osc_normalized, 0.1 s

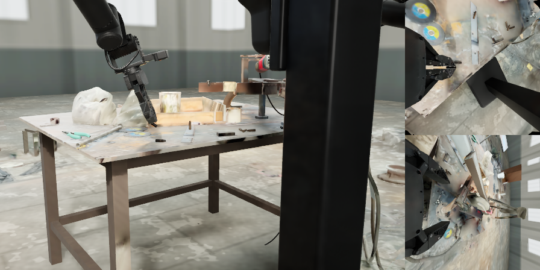R 274 -320 243, 79 24 -56, 30 -95 1, 108. L 244 306 79, -18 -31 -93, -88 48 1, 9. Camera -980 663 277, 90 -39 -19, -40 -92 0

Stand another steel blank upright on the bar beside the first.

[0.000, 0.000, 0.000, 0.000, 0.000, 0.000, -1.00, 0.023, -0.048, 0.002, 0.075, -0.046, -0.068, 1.00]
